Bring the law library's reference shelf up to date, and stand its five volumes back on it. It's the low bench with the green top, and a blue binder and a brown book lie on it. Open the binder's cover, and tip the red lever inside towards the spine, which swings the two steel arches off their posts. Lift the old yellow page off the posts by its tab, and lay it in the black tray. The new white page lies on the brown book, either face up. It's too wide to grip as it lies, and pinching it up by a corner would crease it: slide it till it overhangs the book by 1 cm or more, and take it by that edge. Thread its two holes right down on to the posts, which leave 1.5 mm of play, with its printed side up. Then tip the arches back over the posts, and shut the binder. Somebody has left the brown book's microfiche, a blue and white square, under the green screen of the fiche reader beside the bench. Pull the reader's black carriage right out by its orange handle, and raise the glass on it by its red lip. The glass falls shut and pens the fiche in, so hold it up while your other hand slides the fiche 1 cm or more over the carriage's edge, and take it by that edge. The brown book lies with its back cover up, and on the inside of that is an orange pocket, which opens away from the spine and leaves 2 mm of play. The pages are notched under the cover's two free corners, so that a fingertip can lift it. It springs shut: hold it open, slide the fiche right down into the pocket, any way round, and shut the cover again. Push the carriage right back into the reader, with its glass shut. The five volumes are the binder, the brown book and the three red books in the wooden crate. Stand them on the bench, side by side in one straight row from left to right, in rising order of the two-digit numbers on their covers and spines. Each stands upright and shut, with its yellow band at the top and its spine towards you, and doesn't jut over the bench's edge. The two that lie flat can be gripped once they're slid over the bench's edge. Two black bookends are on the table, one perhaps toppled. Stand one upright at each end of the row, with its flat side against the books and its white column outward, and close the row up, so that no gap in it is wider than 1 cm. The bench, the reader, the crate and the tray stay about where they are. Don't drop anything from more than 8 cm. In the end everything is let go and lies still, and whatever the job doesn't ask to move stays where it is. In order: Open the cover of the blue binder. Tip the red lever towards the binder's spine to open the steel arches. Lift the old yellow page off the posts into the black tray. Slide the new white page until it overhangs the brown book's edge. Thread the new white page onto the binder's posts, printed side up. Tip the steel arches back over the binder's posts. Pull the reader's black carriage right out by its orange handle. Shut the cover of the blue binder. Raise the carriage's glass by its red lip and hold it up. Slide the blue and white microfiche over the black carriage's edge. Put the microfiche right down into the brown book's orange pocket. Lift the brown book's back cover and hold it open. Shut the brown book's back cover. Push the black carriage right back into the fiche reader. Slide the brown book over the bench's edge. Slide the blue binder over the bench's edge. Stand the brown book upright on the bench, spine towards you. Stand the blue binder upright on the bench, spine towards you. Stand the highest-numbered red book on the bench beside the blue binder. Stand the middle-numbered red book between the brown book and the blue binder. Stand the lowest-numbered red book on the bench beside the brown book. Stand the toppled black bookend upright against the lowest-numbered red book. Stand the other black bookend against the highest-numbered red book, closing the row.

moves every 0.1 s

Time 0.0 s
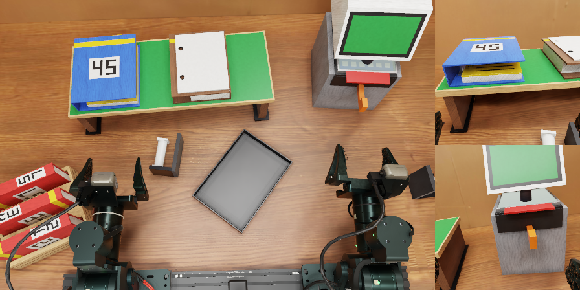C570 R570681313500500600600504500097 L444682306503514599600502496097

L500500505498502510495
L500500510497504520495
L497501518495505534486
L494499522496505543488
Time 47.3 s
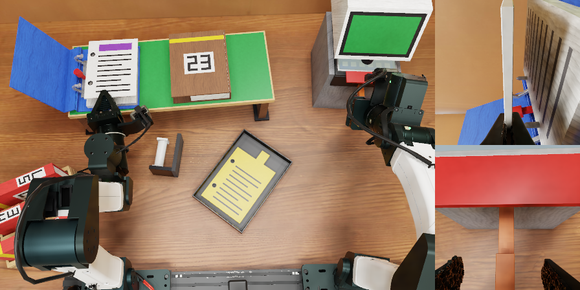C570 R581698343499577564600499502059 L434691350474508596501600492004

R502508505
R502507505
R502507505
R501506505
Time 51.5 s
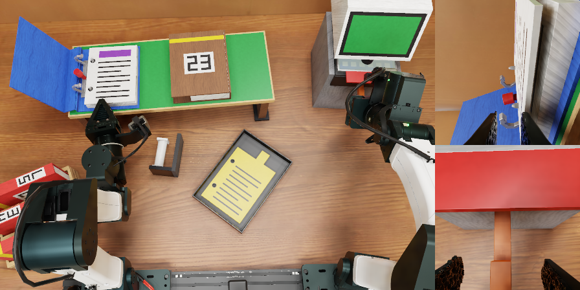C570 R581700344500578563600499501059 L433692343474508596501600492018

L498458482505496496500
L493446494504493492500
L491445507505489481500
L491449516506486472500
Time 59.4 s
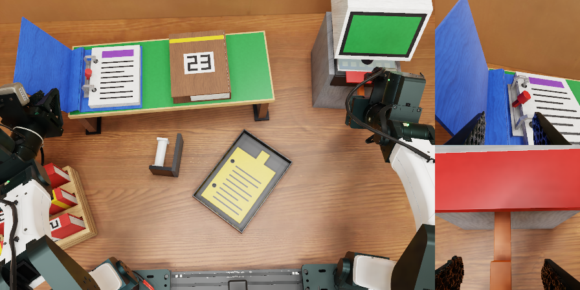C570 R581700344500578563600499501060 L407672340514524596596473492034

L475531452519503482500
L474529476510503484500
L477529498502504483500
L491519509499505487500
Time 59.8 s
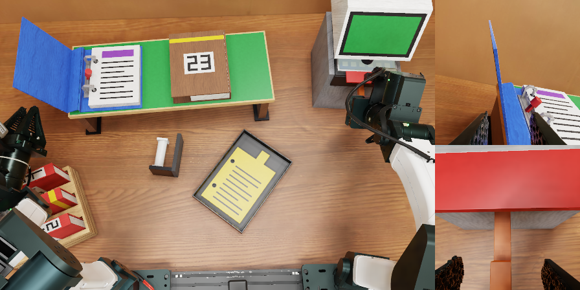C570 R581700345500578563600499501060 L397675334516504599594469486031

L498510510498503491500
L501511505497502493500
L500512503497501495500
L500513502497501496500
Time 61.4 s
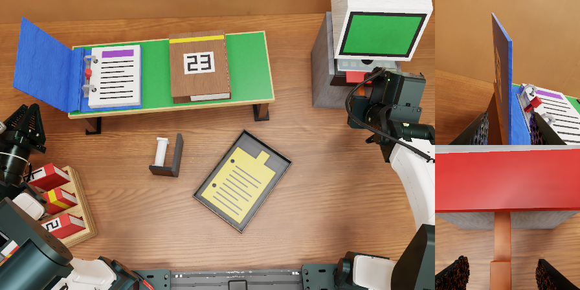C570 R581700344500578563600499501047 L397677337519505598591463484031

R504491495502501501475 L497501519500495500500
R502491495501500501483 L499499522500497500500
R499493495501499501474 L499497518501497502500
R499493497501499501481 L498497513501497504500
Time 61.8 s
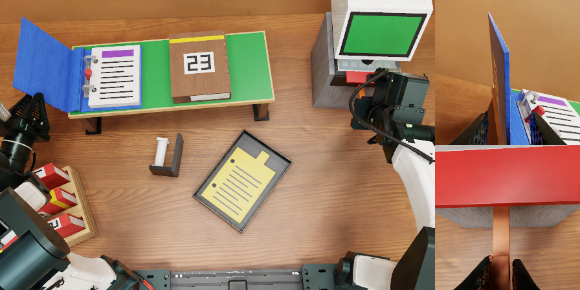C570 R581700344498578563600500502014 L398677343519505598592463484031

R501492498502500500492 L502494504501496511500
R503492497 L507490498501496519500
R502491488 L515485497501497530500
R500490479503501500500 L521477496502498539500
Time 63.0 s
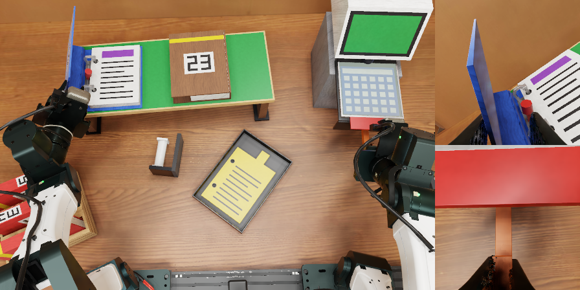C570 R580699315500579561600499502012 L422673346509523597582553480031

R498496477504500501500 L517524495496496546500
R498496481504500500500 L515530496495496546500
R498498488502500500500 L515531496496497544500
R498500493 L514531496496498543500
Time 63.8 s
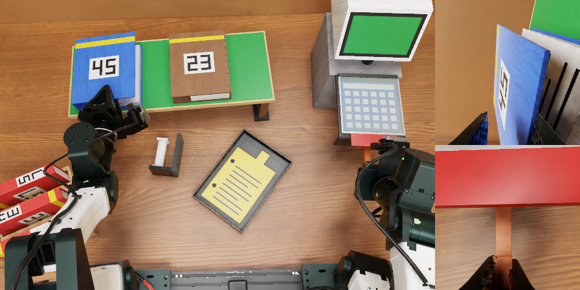C570 R579699306500579562600499502012 L439686348495525597518595476031

L501510496498499510500
R500499502 L499509495499499506500
R500499502 L498507494499498503500
R500499502 L498507494
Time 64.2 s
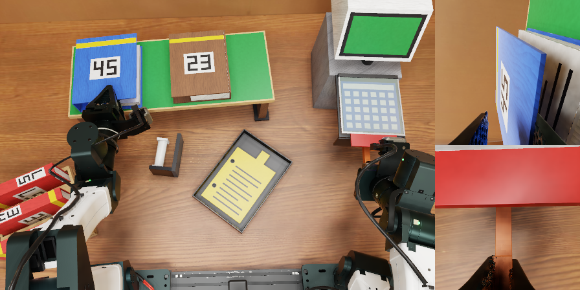C570 R579699306500578562600499502012 L440687348495524597512596476031

R500499502 L498507494
L498507494
L498505495
L498502497
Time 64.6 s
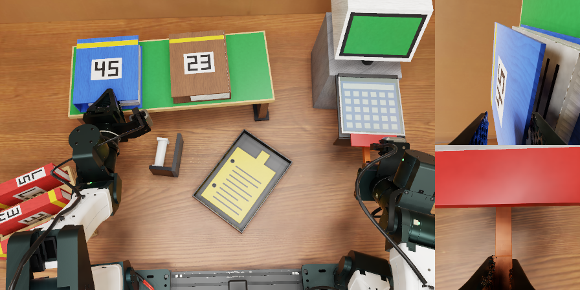C570 R579699306500578562600499502012 L439689347493526596512596475031

hold
hold
hold
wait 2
R499499500499500500529 L496488486503498499500
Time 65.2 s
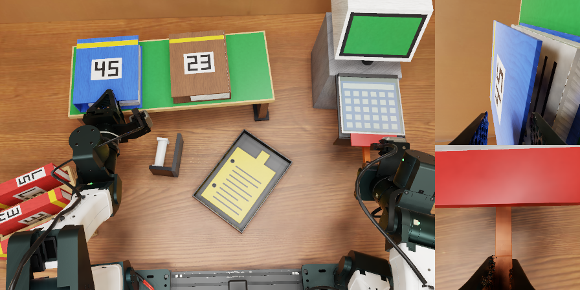C570 R579699307500577564600498502018 L439689346493526596512596475031

R500499500499500500529 L491478472505496498500
R492494491497497503516 L498479463502492491500
R485485485498493506500 L504487462498489484500
R489470485499497513500 L530491474492491470495
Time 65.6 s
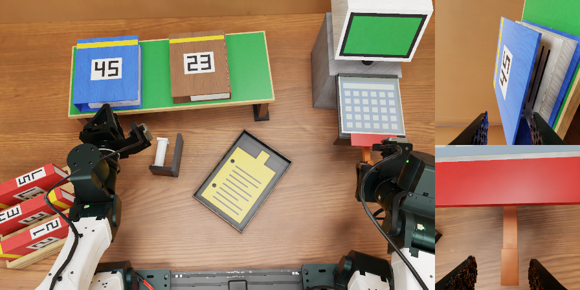C570 R577695304497577564600503502040 L442685334490530595520594472030

R495463487498501520500 L554488486490494459495
R510463500498509528489 L567489494487493452495
R521468512498515534489 L569488498485490449500
R526475518498518539487 L568492495482488447495
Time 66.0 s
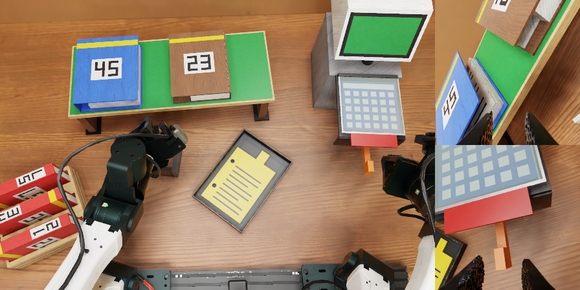C570 R583682303490575565596524488030 L463686329505550587549574454024

R524478519499519542492 L569495493480487447500
R523483519500520543488 L571494490478487446495
R522486519500521543491 L574493489477488446500
R523491519500521541490 L575492489476488446500
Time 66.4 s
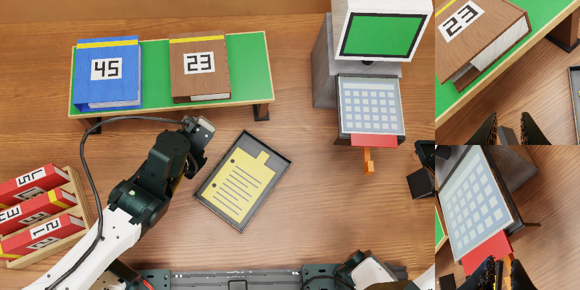C570 R596675311475568569569563463012 L488687324529562573581524447018

R525496518500521540494 L576493489474489447500
R521500514500519534500 L575494488473489448494
R516502512500516529500 L575494488472489449494
R507500507500511521494 L574496487472490450495
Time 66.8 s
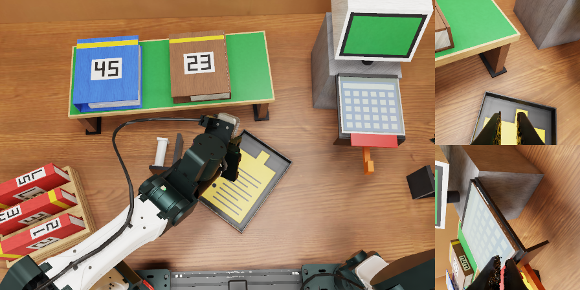C570 R604675315471559575538580453003 L511686320554557562584470454012

R502499504499507516494 L572497488471490452500
R499499502499503510500 L571499487470490453500
R498501501499501507500 L571501488470490454500
R497503501498500505500 L569501490470489454500
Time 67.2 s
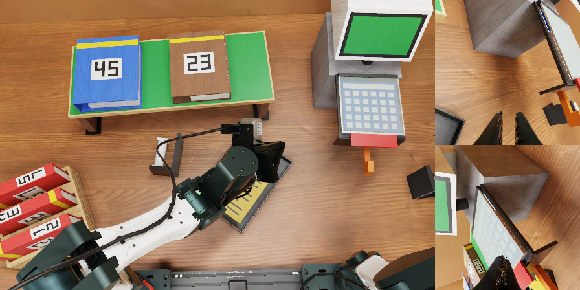C570 R605673316470556577530582452000 L533686316574538555559425472010

R497504500498500505500 L567503493471488455500
R497504500498499504500 L568501491472492457495
R497504500499499503500 L569499488474495458495
R498502501 L559500497480497469495
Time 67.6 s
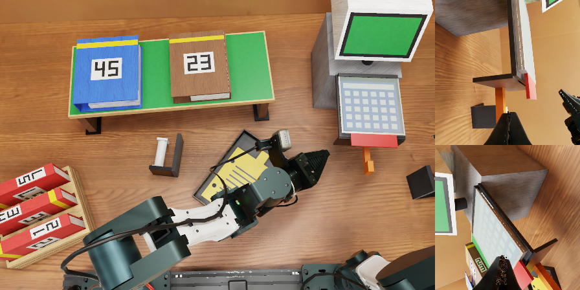C570 R605674316469556577527583451000 L556687311585513552519402494000

R498501500 L548503507484498480500
L536504519490497490500
L531503525494497495500
L523508520496498498500
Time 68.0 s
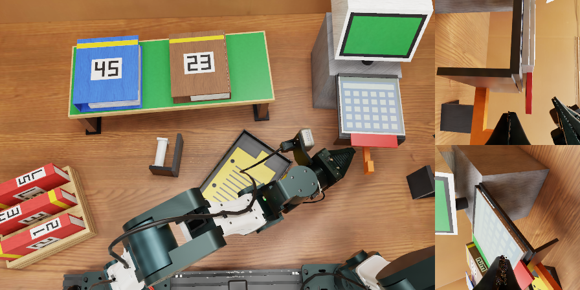C570 R605674316469556577527583451000 L568688314585508551508400504000

L515513516497498500500
L507512512498498501500
L504508510
L503504509
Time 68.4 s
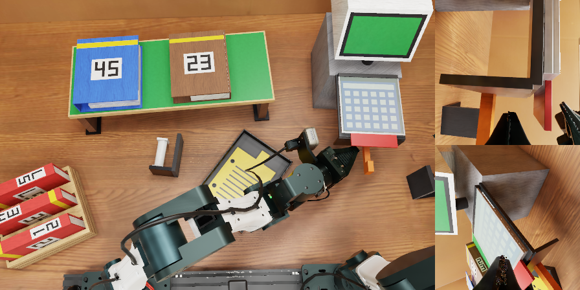C570 R605674316468556577527583451000 L570691315585510551508400505000

L503503509
L503503509
L503503509
L501503508
L499503507
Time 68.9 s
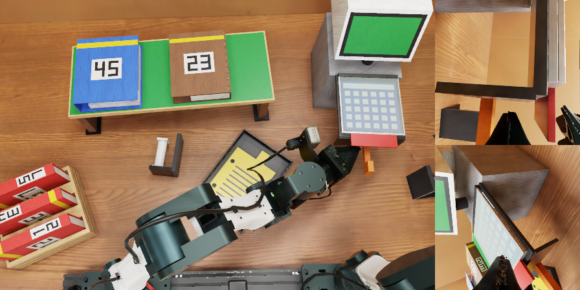C570 R605674316468556577527583451000 L571691316585510552508400505000

L499502505
L500501502
hold
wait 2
L501480497502502499500
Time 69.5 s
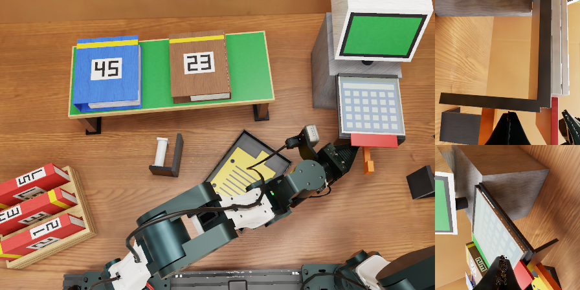C570 R605674316468556577527583451000 L571692317584511553509401506000

L503460494503503497500
L503443493507507499500
L503425493511509500500
L503417497514512502500
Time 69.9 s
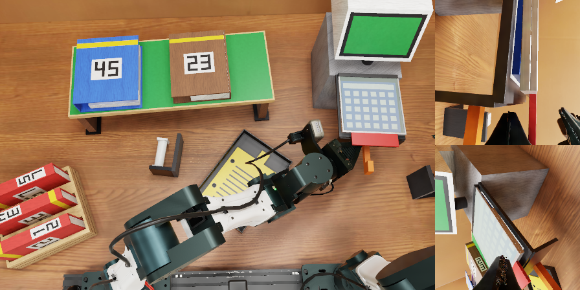C570 R605674316468556577527583451000 L571685317585517550517402506000

L502419502516514505500
L501421507518515506500
L501421509519516505500
L503431514519517506500
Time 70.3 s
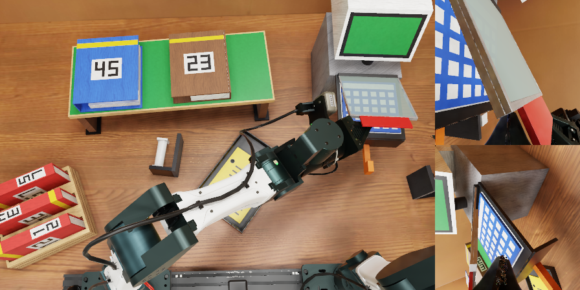C570 R605674316468556577527583451000 L572673322587525543529404496000

L505442517518518508500
L505447522518518508500
L506455525518518508500
R486505498496503500500 L505468528516516509500
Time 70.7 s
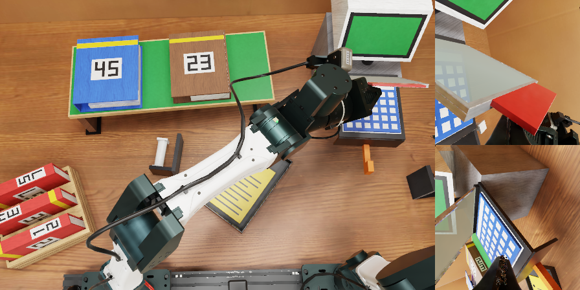C570 R605674316468556577527583451000 L573656332589529535538409480000

R471509496492506500500 L503473529515514508500
R454509502493508498500 L502478522513511506500
R447506508495510497500 L501482515511509503500
R439506513496509500500 L502488505508507501500
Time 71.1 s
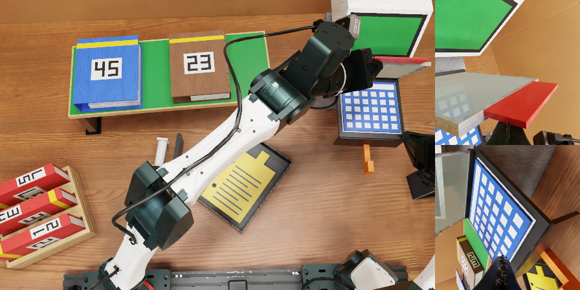C570 R590677318470559575532581450000 L572650342589534531543415469000

R438507516497508504500 L503493499505505500500
R452512526495509505500 L503497496503504501500
R467518535493511505500 L503499496502504501500
R477511542495510504500 L503498497502503500500
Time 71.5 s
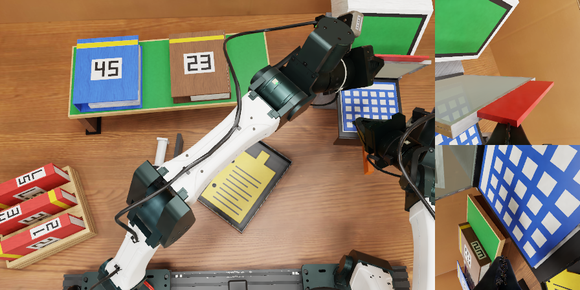C570 R568679326466557575533581452000 L573648343589534530543417466000

R478503545499508503500 L502498497502503500500
R487506532500507503500 L502498497502503500500
R495511521499507503500 L502498498
R503505514501507501500 L501499499
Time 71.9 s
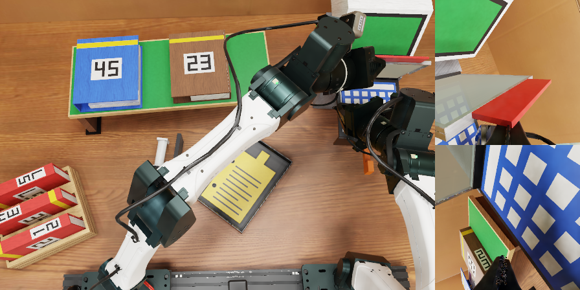C570 R561683337465557574528582450000 L573648342590533528542417463000

R503501511502505500500
R504498508502504499500
R503498506501503499500
R503499505501503499500
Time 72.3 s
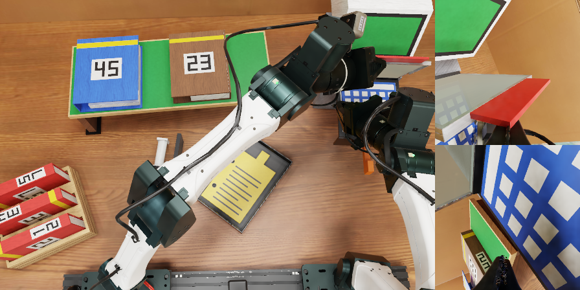C570 R561684338466556575527582451000 L573648342590533527542417462000

R503498505501503499500
R503498505501503499500
R503498504501503499500
R502498504
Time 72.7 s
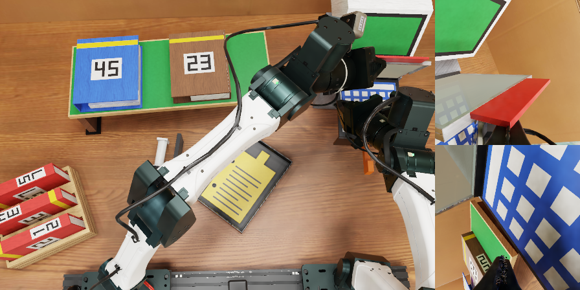C570 R561684339467556576527583451000 L573648342590533527542417462000

R502499503
R501499502
hold
hold
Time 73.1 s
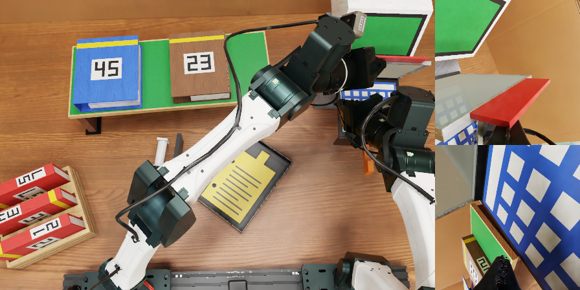C570 R562684340468556576527582450000 L573648342590533527542417462000

hold
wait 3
R499502500
R499505500
R499510499
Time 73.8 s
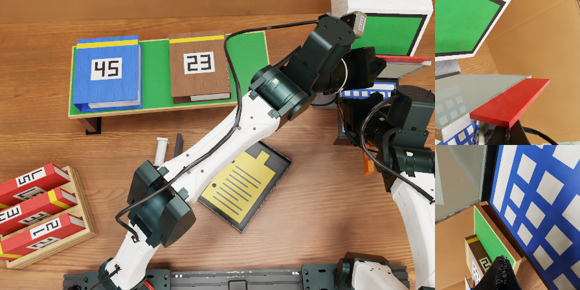C570 R562683341468555578527584452000 L573648342590533527542417462000

R499515497
R498517496497500501500
R498516497497500501500
R499512497
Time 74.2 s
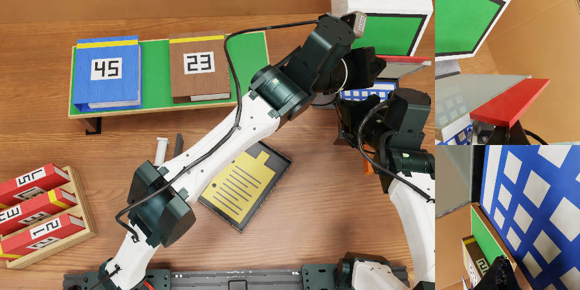C570 R561685341468555577527584452000 L573648342590533527542417462000

R499510497
R499507496
R500507496
R500507497
R500507497
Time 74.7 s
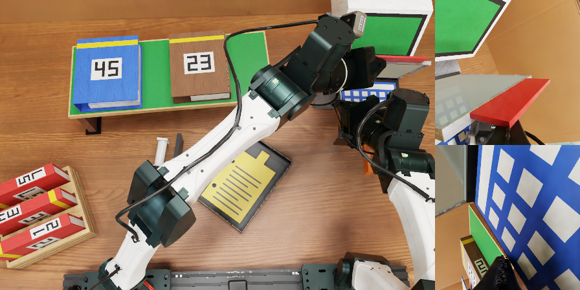C570 R561686341468555577527583452000 L573648342590533527542417462000

R500506497
R500506497
R500506497
R501505497
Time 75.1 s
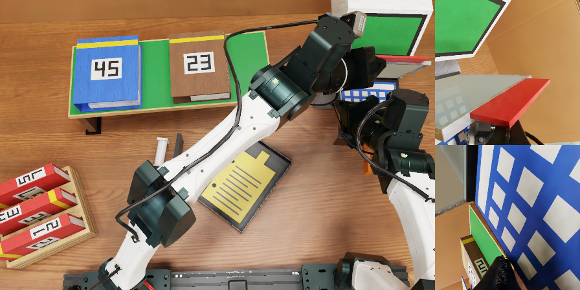C570 R561686341468555577527583452000 L573648342590533527542417462000

R501505497
R501505497
R501504498
R502504498
R502504499
R502504499
R502503499
R502503499
R502502500
R502502500
R501502500
R501502500
R501502500
R501502500
R501502500
R502502500
R502502500
R501502500
R508492501502502500500
R516482502504504500500
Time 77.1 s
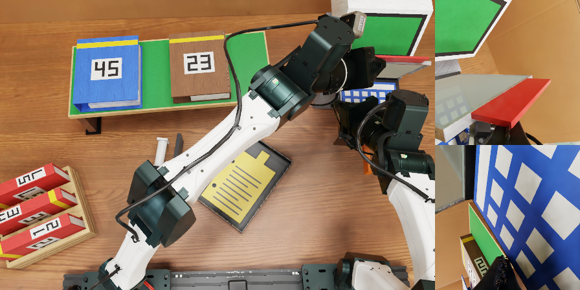C570 R561687340467555577526583452000 L573648342590533527542417462000

R521482501504506500500
R521482502505506500500
R519483504505505500500
R518484504504504500500
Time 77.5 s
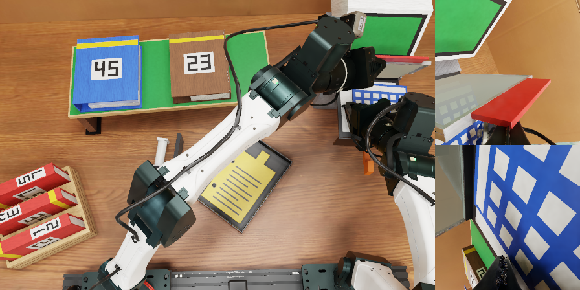C570 R567686339473555579523583449000 L573648342590533527542417462000

R519485504504505500500
R520485504504505499500
R518485505504505499500
R517485505504504499500
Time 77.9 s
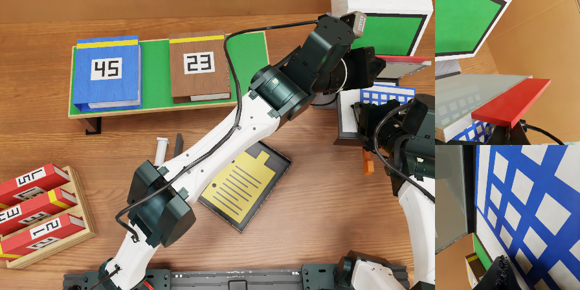C570 R572686339476555580520583448000 L573648342590533527542417462000

R513486505504503499500
R509486505504502499500
R506476504507501498500
R505466502511501497500
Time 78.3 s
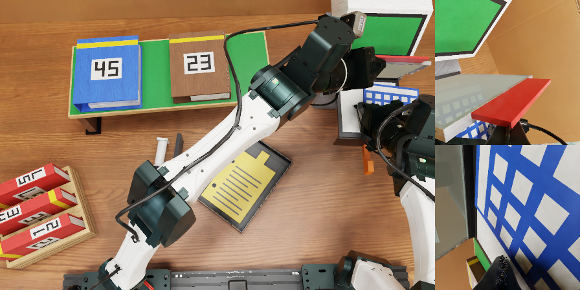C570 R574686339478555580519583448000 L573648342590533527542417462000

R503454498513500496500
R498443495515498497500
R494438493513497498500
R493435493512496498500
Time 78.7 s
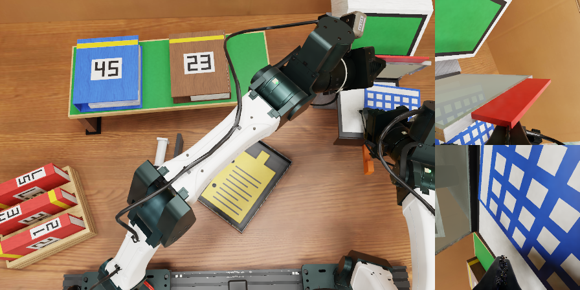C570 R574683335482557580519582447000 L573648342590533527542417462000

R494441499511496498500
R495449504512495498500
R495458506512495499500
R495459507512495499500
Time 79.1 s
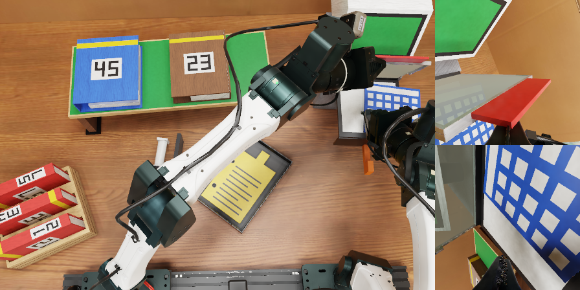C570 R574680332482559579519581444000 L573648342590533527542417462000

R495458508513495498500
R495458509513495498500
R495457509513495498500
R495457509514495498500
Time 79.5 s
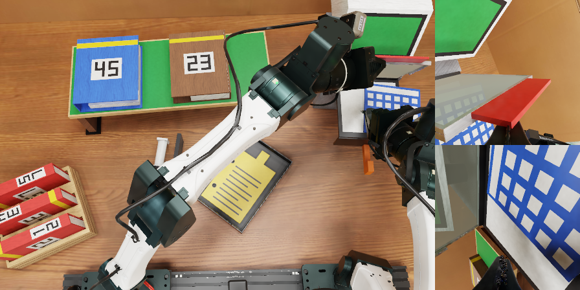C570 R574677333483557580519582446000 L573648342590533527542417462000

R495462507512495499500
R495473505509495499500
R496485503505496500500
R498494501502498500500
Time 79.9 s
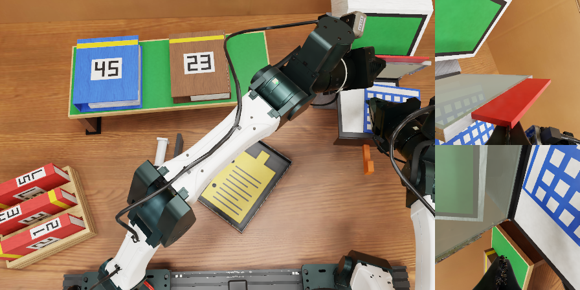C570 R573670334480551584522586453000 L573648342590533527542417462000

R499498501
R500498501
hold
hold
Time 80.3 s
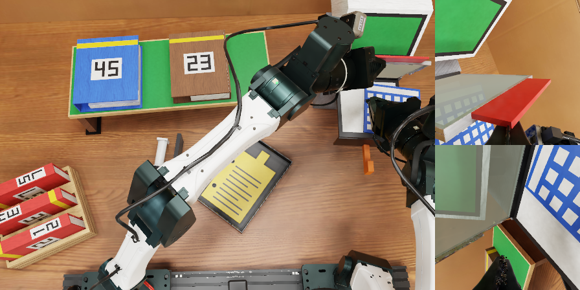C570 R573669334480550584522586454000 L573648342590533527542417462000

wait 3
R499503496503494505514
R497505492507487509507
R523513487510490512512
R544524482509493514507
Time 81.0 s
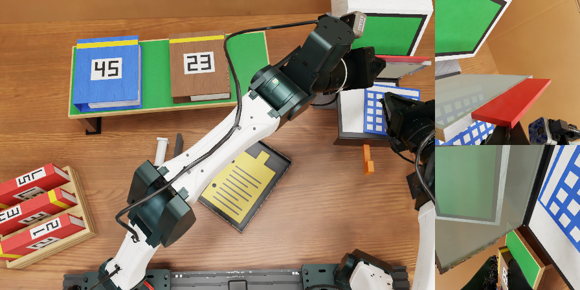C570 R582666333476538589518592466013 L573648342590533527542417462000

R562526480510498514516
R564525479511499514511
R555527479512501513513
R546530480511502513508
